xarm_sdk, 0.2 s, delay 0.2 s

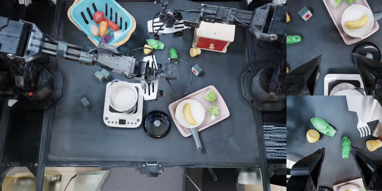R 179 -53 106, 10 1 -99, 12 -99 0, 52. L -35 -33 139, 2 -51 -86, -100 -3 -1, 61. Camera -314 27 1000, 27 1 -96, 1 -100 -1
right.set_servo_cartesian([179.0, -53.0, 106.3, 179.9, -6.0, 6.8])
right.set_gripper_position(717)
left.set_servo_cartesian([-35.4, -32.6, 139.1, -179.4, -30.9, -88.7])
left.set_gripper_position(840)

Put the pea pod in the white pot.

right.set_servo_cartesian([132.9, -77.9, 72.9, 180.5, -9.5, 7.6])
right.set_gripper_position(730)
left.set_servo_cartesian([-13.7, 30.0, 168.2, -178.7, -28.0, -71.1])
left.set_gripper_position(844)
